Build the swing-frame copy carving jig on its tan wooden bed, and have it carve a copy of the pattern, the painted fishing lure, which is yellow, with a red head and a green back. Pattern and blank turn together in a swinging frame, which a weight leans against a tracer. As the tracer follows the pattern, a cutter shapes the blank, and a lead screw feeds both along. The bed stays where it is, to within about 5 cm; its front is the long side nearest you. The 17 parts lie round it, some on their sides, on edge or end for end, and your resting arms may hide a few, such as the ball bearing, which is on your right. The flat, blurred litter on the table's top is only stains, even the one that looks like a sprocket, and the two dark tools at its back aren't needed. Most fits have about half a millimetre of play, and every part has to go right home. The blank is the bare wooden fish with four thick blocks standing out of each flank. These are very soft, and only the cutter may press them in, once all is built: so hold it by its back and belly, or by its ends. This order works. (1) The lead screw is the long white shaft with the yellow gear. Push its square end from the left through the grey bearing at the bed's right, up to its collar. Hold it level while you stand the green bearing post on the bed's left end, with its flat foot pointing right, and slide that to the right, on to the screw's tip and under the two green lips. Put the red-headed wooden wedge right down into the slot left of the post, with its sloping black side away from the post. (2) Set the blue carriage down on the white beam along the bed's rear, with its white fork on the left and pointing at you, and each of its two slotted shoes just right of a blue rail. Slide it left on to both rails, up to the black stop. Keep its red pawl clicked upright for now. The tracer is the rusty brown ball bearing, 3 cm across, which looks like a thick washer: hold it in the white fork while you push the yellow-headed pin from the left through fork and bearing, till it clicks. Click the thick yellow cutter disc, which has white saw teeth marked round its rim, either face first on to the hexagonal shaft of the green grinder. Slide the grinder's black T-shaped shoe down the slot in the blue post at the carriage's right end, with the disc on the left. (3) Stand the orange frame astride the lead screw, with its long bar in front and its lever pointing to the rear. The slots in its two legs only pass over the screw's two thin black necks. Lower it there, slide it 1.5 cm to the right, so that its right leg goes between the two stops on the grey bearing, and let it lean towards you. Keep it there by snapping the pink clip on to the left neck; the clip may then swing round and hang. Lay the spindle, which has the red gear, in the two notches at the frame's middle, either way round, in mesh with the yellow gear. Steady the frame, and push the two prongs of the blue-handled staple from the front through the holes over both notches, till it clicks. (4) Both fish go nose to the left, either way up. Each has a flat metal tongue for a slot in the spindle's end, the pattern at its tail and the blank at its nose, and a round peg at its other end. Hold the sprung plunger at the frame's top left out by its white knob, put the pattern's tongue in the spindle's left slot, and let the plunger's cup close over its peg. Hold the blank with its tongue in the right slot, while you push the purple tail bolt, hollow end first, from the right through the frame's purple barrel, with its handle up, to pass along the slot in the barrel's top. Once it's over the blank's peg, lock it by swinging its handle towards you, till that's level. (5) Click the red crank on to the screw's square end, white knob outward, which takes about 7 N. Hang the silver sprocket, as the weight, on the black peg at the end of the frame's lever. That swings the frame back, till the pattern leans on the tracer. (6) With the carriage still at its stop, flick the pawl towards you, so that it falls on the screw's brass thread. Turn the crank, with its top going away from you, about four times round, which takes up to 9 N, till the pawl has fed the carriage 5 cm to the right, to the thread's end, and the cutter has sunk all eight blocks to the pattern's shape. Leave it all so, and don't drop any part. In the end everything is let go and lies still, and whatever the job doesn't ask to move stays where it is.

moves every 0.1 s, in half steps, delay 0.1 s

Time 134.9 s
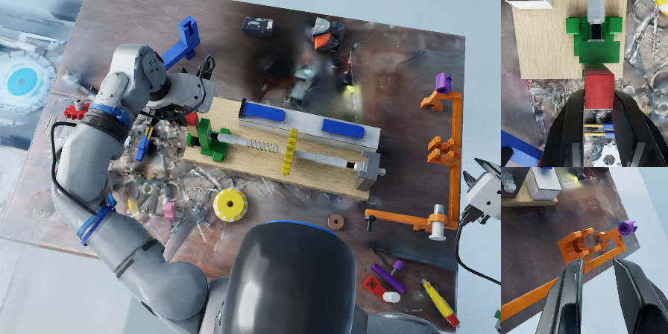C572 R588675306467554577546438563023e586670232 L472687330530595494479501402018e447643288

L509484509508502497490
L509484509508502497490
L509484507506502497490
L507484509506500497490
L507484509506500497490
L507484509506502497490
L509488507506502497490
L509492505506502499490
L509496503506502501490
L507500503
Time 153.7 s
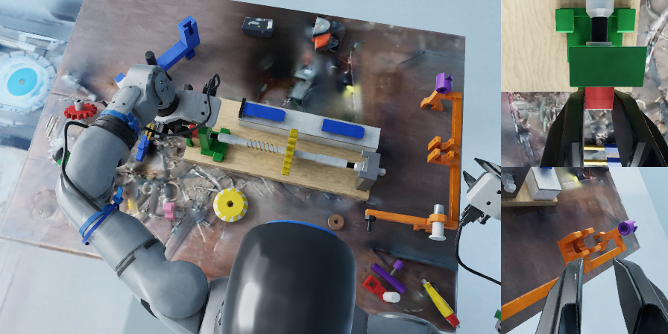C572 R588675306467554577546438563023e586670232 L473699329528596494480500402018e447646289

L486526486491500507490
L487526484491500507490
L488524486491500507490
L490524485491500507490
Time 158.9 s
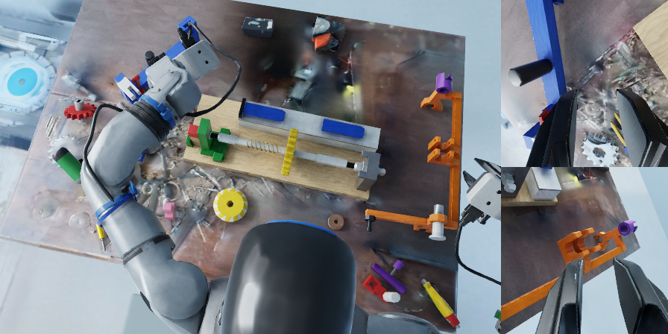C572 R588675306467554577546438563023e586670232 L464692351489590543560541431029e455646295

L487482520529462493500
L489478522531464489500
L487478522532464485500
L483476521531466481500
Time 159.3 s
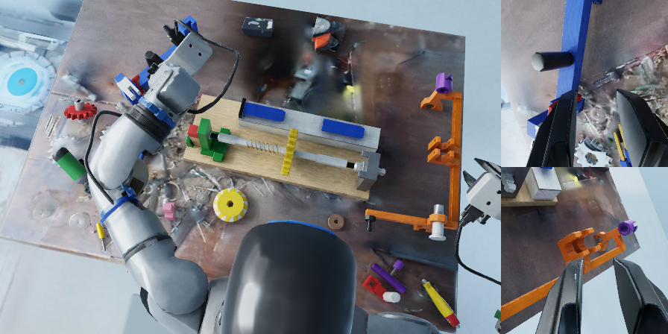C572 R588675306467554577546438563023e586670232 L461691354481582554575548454029e455652295

L483474521531468479500
L483476521531470475500
L483480519528472471500
L481484519527474465500
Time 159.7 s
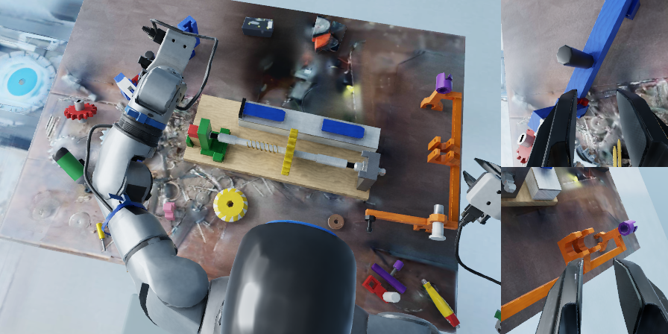C572 R588675306467554577546438563023e586670232 L457690357478576562587543478029e454658294

L481486519525476462500
L483494519518482459500
L485498519514486459500
L488500514510492470500
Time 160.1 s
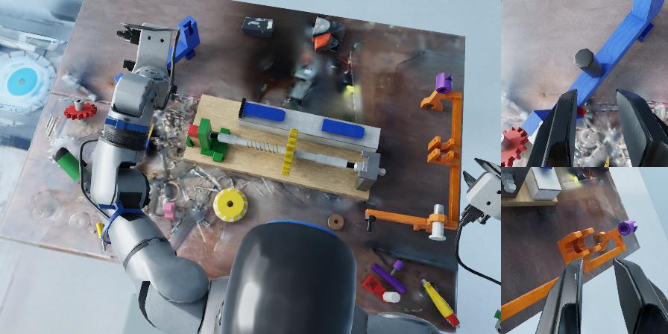C572 R588675306467554577546438563023e586670232 L454690359485573567597524495029e452661292

L492502511507496477500
L493502509504500483500
L493504507502500486500
L493506507502500488500
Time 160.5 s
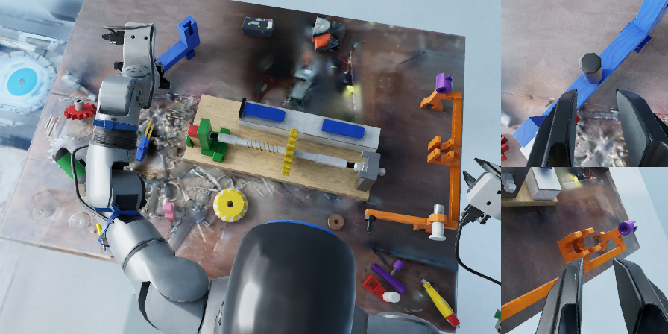C572 R588675306467554577546438563023e586670232 L452691361494573568600509499029e450661291

L493504507502500490500
L491502507502500490500
L493502505501502492500
L495496505
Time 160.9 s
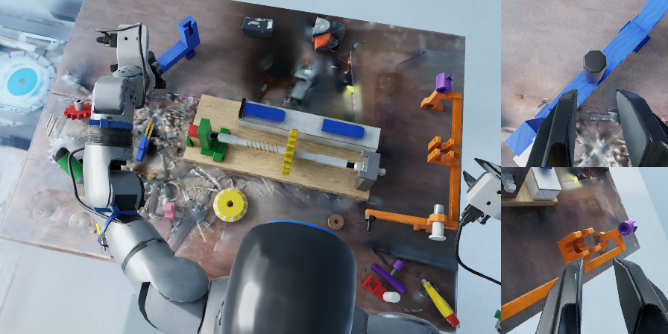C572 R588675306467554577546438563023e586670232 L451693361500574567600500500029e450661291

L497494505
L499492504
L498492502
L498492502
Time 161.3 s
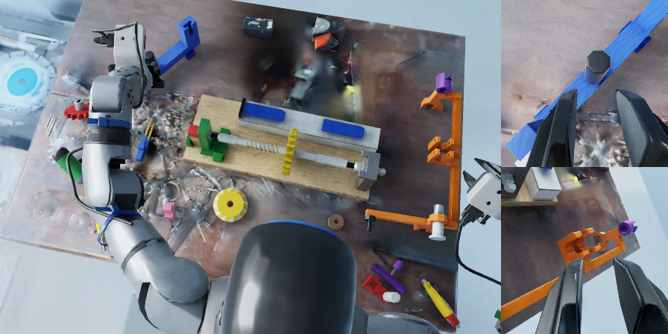C572 R588675306467554577546438563023e586670232 L451694361502575567600498499029e450660291

L499492504
L501492504
L500492502
L500492502
L500492502
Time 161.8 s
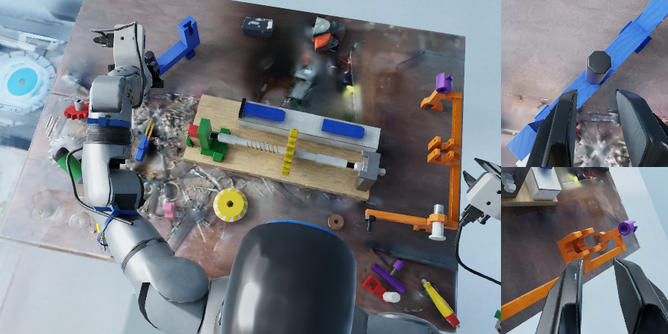C572 R588675306467554577546438563023e586670232 L450694361501574567600499499029e450660291

L500492502
L500492502
L500492502
L500492502
L500492502
L500492502
L500492502
L502494502
L502496502
L500496502
L500496502
L500496502
L500496502
L500496502
L500496502
L500496502
L502504514504498501500
L502510524506498501500
L502514528507498503500
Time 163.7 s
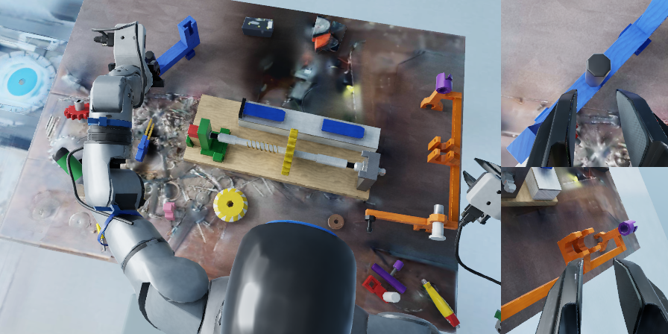C572 R588675306467554577546438563023e586670232 L451694362501574568600499500029e451660291

L500514524507498503500
L501510518
L500506516
L502504514
